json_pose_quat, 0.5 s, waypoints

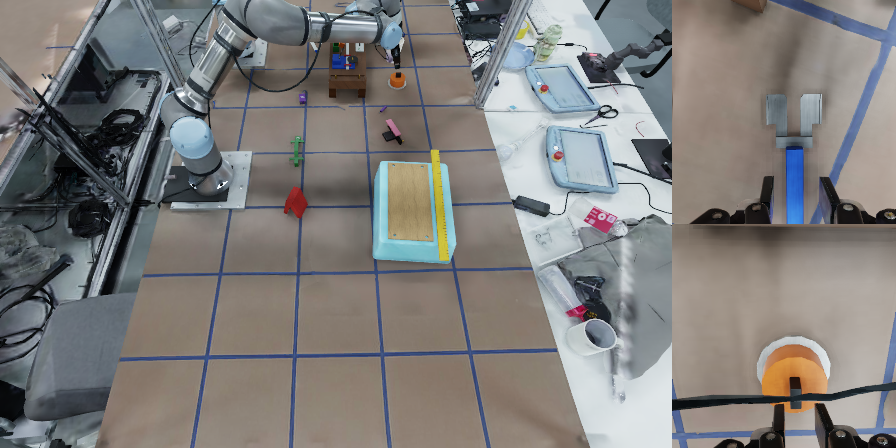R 685 135 95, 25 0 -97, -2 100 0, 24. L 685 442 65, -1 0 -100, -34 94 0, 34. Camera 434 -1117 997, 0 49 -87, 100 -1 -1
{"right": {"position": [0.685, 0.135, 0.095], "rotation": [0.127, -0.009, 0.992, 0.000], "gripper": 0.024}, "left": {"position": [0.685, 0.442, 0.065], "rotation": [0.004, 0.174, -0.985, 0.000], "gripper": 0.034}}

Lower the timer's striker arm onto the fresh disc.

{"right": {"position": [0.656, 0.138, 0.162], "rotation": [0.110, 0.098, 0.989, 0.015], "gripper": 0.060}, "left": {"gripper": 0.035}}
